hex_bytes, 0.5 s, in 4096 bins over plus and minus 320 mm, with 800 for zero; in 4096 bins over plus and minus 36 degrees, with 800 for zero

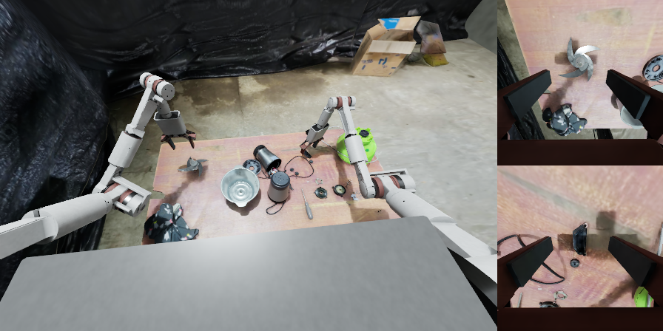R 327 767 558, -1 100 1, 86 0 51, 78. L -295 614 463, -1 100 0, 100 1 9, 77. Base. Head -6 59. Camera 804, 0 86 51, 100 0 0

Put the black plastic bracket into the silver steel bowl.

7E67F286B8087ED8050CF800800800800800800010800800800800800
